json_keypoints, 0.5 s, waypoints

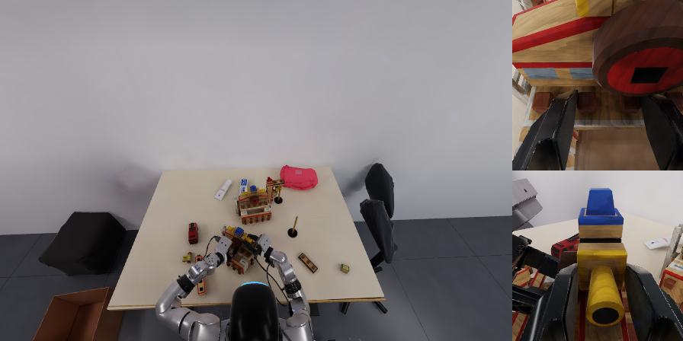R 339 38 160, 52 85 -1, 85 -52 0, 31. L 336 101 95, 74 -45 -50, -53 -85 -1, 45. Camera -61 -8 1004, 70 1 -72, 2 -100 1
{"right": {"points": [276.6, -64.6, 160.8, 317.8, 50.9, 159.7, 361.0, 24.4, 159.7]}, "left": {"points": [247.4, 155.3, 154.7, 318.9, 73.4, 94.3, 353.2, 128.8, 95.0]}}

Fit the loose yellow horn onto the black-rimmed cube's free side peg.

{"right": {"points": [280.8, -57.8, 161.6, 333.2, 50.6, 162.0, 350.4, 40.4, 162.0]}, "left": {"points": [239.5, 150.5, 141.0, 314.9, 84.2, 74.7, 326.1, 100.8, 73.8]}}
